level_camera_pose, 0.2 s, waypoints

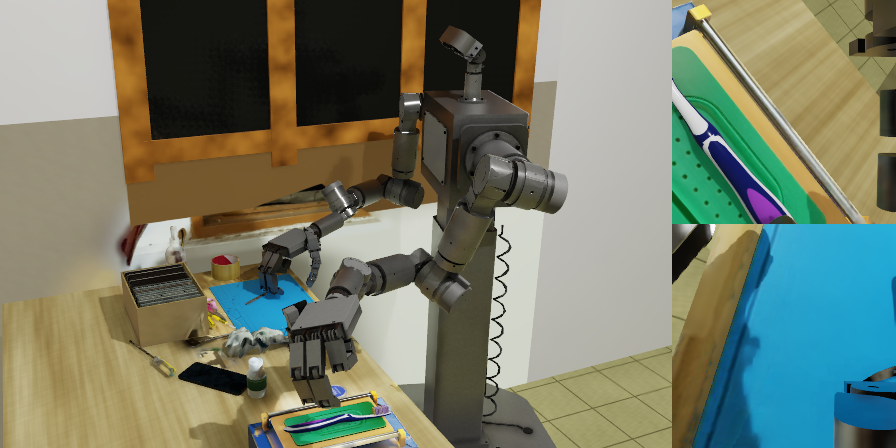R -117 859 1871, 17 95 -27, 97 -12 20, 67, tips -59 -54 144, -78 -131 143, -54 -149 141, -6 -90 63. L -29 691 1081, 1 99 -11, 18 -11 -98, 36, tips -57 86 125, -61 126 120, -39 153 127, -11 105 33. Camera 889, 0 34 94, 100 0 0
R471715718517595473597488520067t500500500i500500500m500500500r500500500 L493673520501599489518489402036t500500500i500500500m500500500r500500500

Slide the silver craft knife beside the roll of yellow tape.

R470715718517595473597488520070r500500501 L493673520502599489518489402037i500499500m500499500
